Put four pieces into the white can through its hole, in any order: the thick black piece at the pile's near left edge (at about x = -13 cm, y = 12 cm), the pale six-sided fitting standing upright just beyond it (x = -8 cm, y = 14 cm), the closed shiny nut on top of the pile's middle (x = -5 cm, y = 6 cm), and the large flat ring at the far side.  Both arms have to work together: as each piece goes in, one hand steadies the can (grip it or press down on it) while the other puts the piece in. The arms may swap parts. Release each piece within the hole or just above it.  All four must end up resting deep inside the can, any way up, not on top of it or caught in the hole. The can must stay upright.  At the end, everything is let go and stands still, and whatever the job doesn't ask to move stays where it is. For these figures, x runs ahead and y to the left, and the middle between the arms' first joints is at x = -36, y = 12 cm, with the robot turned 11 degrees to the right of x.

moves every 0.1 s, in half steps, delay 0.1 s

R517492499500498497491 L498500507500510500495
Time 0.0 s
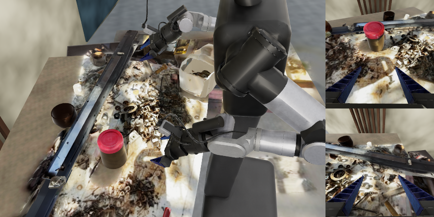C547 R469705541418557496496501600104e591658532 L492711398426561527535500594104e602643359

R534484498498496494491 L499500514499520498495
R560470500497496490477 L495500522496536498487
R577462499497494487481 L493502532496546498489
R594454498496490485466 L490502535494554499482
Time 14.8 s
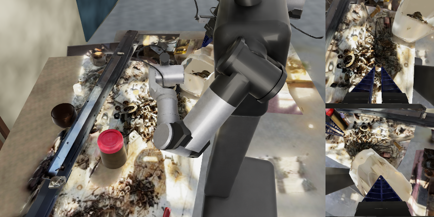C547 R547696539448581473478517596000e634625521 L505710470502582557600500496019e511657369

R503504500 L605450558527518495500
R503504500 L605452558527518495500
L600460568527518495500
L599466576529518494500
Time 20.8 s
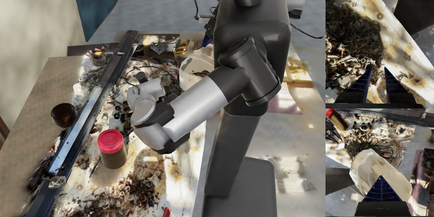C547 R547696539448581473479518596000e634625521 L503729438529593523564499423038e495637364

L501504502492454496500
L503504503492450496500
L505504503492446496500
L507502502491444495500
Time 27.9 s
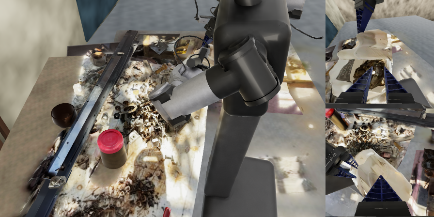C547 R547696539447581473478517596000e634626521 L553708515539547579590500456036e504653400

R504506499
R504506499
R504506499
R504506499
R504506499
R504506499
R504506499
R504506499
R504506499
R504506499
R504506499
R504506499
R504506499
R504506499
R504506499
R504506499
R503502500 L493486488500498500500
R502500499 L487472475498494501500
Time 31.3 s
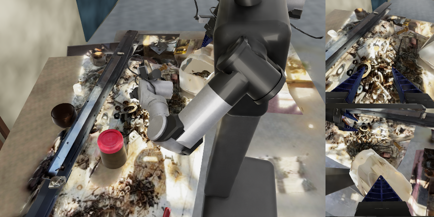C547 R547696539447581473479518596000e634625521 L474719481478568570595499531084e505654371

L433542475495482497505
L447540479497486497500
L463530487499490498500
L471522490497494500500
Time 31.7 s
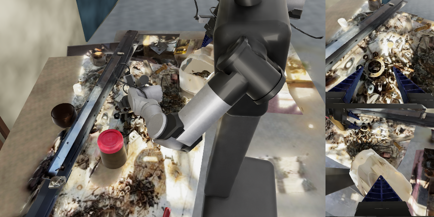C547 R547696539447581473479518596000e634625521 L462727476472571564591498542090e505655374

L485508497
L494502499
hold
hold
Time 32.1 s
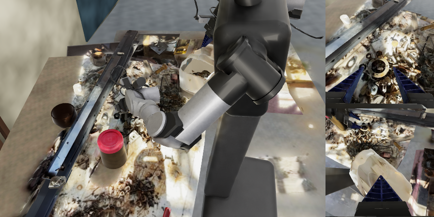C547 R547696539447581473479518596000e634625521 L459729475471572563590498544090e505655376

L496512508
L491526515
L493536514
L492540509
L498532501
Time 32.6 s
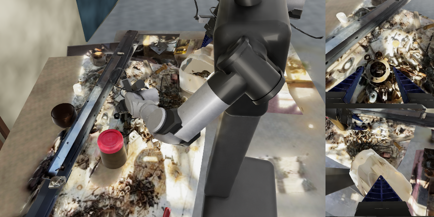C547 R547696539447581473479518596000e634625521 L458735478471572563590498543090e505656380

L499522496
L501514494500498500495
L503510497502498499495
L500502500502500499495
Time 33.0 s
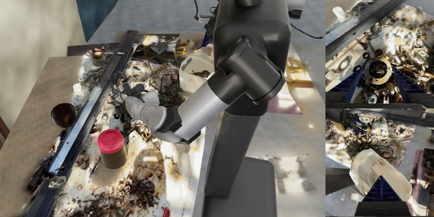C547 R547696539447581473479518596000e634625521 L458739477470572563590499544088e506656382

L500500500500500500495
L497498500500500503495
L498498501500500500495
L497496500500500500495
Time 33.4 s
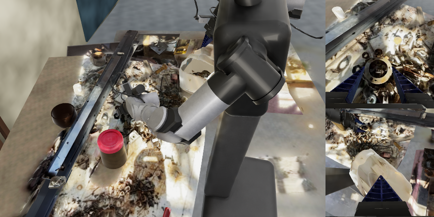C547 R547696539447581473479518596000e634625521 L458739477470572563590499544082e506657382

L497496500500500500495
L497494500500500500495
L497494500500500500508
L496492501
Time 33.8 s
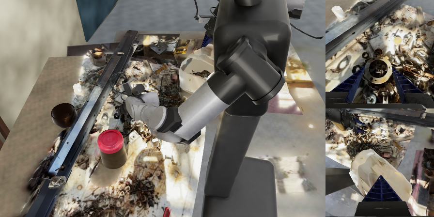C547 R547696539447581473479518596000e634625521 L458739477471572563590498544082e506657382

L497492503
L497492503
L496494501
L496490501
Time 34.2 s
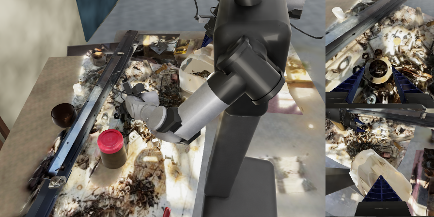C547 R547696539447581473479518596000e634625521 L458738478471572563590498544082e506656382

L494486502
L494480505
L492476506
L494482505
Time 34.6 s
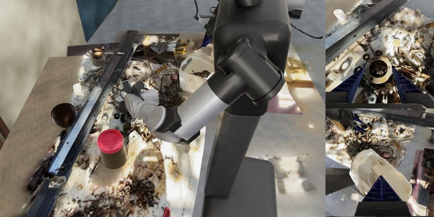C547 R547696539447581473479518596000e634625521 L458736478471572563590498544082e505656382

L495492504
hold
hold
L498496501
L498496501
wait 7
R503502500 L500482500504506502504
R503504500 L500464500505514503500
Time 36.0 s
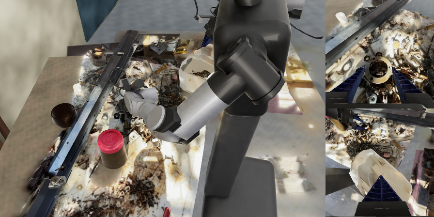C547 R547696539447581473479518596000e634625521 L457733479471571564590498543082e504654381

R503506500 L513440503508526506500
R503508500 L528422505511532507500
R504506499 L566430508511530507500
R504506499 L603446511509526505500
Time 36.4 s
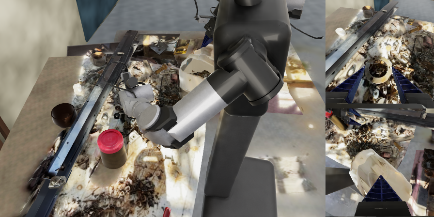C547 R547696539447581473478517596000e634626521 L461721479480566572596500527082e500649373

R503504500 L632462513507522499500
R503504500 L628466511507518499500
R503504500 L628466511509518498500
R503504500 L627466509509520498500
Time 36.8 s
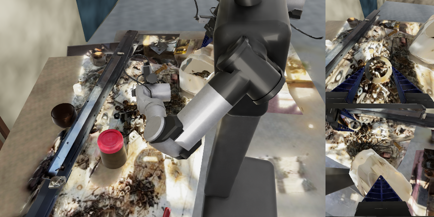C547 R547696539447581473478517596000e634626521 L485712481490562578599501512082e504650365

R503504500 L627468509509522498500e539526481
R504504499 L630468509509524498500e537524485
R504504499 L628466511512526498500
R503504500 L628464511512528498500
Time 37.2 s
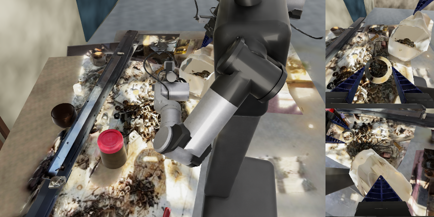C547 R547696539447581473478517596000e634626521 L510706483503557582600500496082e510655362

R503504500 L624472525510528497500
R503504500 L620478541510528497500
R504506499 L597494573509524498500e510532572
R504506499 L573508595507520499500e506530599
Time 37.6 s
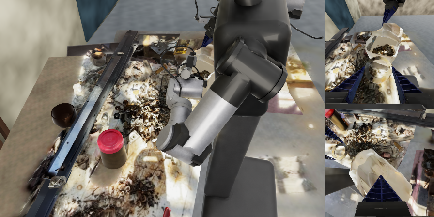C547 R547696539447581473478517596000e634626521 L534700490520551584597500477082e512658367

R504506499 L551516596506516498500
R504508499 L537520589504512499500
R504506499 L526520575501506502500
R504506499 L525516562500504500500
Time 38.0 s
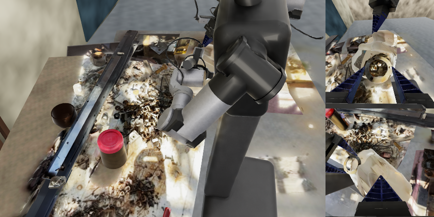C547 R547696539447581473478517596000e634626521 L544703509529547583594500467082e513662386

R504506499 L517514543
R504506499 L513512531
R504506499 L508508516500500500514
R504506499 L505502506500500500513
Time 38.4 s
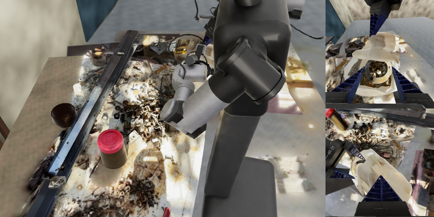C547 R547696539447581473478517596000e634626521 L547705517530547583594500466083e515662395

R504506499 L503500500500500500509
R504506499
R504506499
R504506499
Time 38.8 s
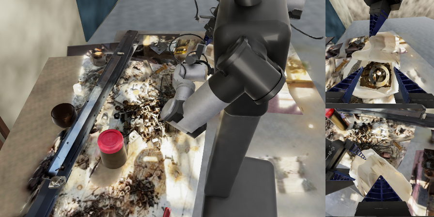C547 R547696539447581473478517596000e634625521 L548705518530547583594500466093e515662395

R504506499
R504506499
R504506499
R504506499
R504506499
R504506499
R504506499
R504506499
R504506499
R504506499
R504506499
R504506499
R504506499
R504488505 L495490488
R505468509 L491478479
R503450516 L483462464501500502494
R500440518 L483450457503500500494
R500450516 L482452460502500499493
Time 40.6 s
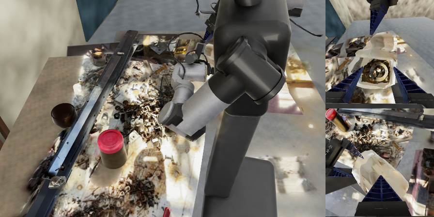C547 R548689541448581473479518596000e635623522 L546700512530547583594500466090e513661390

R499462511 L486456465
R497478505 L488466473
R497490503 L492476481
R499496498 L495488491
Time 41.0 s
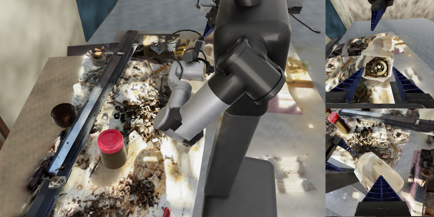C547 R548684543448581474479518596000e635620524 L543692505530547583594499466086e509659384

R499496498 L497496497
R499496498
R499496498
R497496500
hold
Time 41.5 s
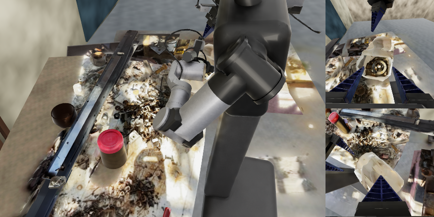C547 R548683543448581473479518596000e635620524 L543691505530547583594500466086e509659383

hold
hold
hold
hold
